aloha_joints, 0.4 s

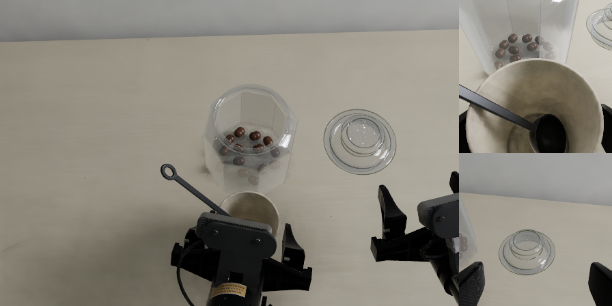R joints 11 102 -38 -2 -35 0, 432 -213 138, 89 18 -42, 20 -98 0, 82. L joints -53 125 -68 -76 -35 48, 407 -13 64, 82 -14 -55, -17 -98 -1, 90. Camera 155 6 861, 41 1 -91, 1 -100 0
[-0.917, 2.179, -1.188, -1.329, -0.606, 0.831, 0.90, 0.184, 1.783, -0.662, -0.032, -0.619, 0.001, 0.82]

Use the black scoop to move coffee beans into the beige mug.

[-0.982, 1.961, -0.905, -1.104, -0.628, 0.564, 0.91, 0.184, 1.783, -0.662, -0.032, -0.619, 0.001, 0.82]
